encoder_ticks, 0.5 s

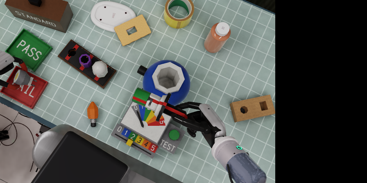R joints 42 -54 54 -102 112 29 -93, 391 -54 293, -5 100 2, 70 4 -71, 25, tips -13 72 145, -28 112 142, -27 76 81, -46 83 80, -63 89 75. L joints -19 -75 18 -59 89 71 -49, 301 420 88, 9 -79 -61, 99 11 0, 45, tips 13 62 145, 28 122 143, 26 80 79, 43 81 74, 61 89 69. Camera 230 -36 1109, 19 10 -98, 47 -88 0
2526,1438,2660,890,3324,2373,990,25,-13,72,145,-28,112,142,-27,76,81,-46,83,80,-63,89,75,1831,1197,2251,1378,3059,2857,1494,45,13,62,145,28,122,143,26,80,79,43,81,74,61,89,69

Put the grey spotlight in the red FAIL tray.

2526,1438,2660,890,3324,2373,990,0,-13,72,145,-28,112,142,-27,76,81,-46,83,80,-63,89,75,1838,1165,2250,1419,3058,2855,1483,0,14,61,145,28,122,143,26,80,79,43,81,74,61,89,69
